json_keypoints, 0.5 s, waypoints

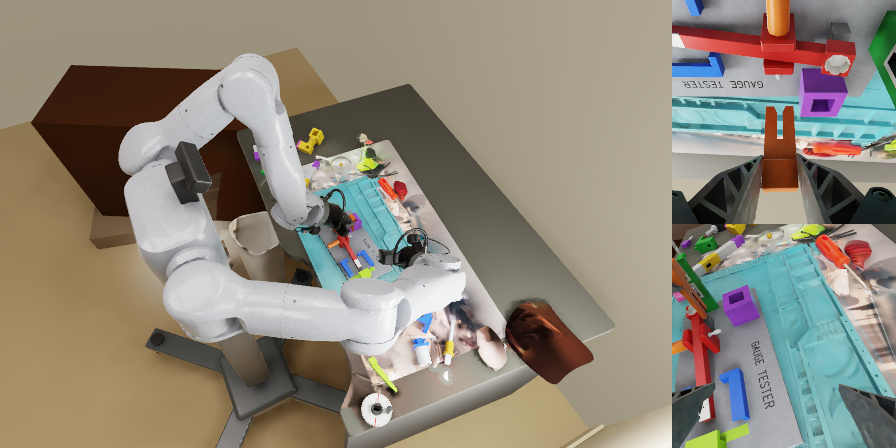R 496 -88 90, 2 76 -65, 94 -24 -25, 81. L 427 44 123, 69 4 -73, -6 100 -1, 22. Camera 68 -577 1118, 26 51 -82, 89 -45 0
{"right": {"points": [492.7, -179.6, 168.2, 448.0, -76.1, 102.9, 543.2, -100.4, 78.0]}, "left": {"points": [345.0, 39.6, 209.9, 426.1, 64.8, 122.6, 428.7, 23.2, 123.0]}}

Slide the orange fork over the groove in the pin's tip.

{"right": {"points": [492.8, -179.8, 168.2, 447.5, -76.2, 103.0, 543.9, -100.8, 77.7]}, "left": {"points": [337.8, 37.9, 203.3, 418.7, 55.4, 115.4, 420.2, 28.9, 115.4]}}
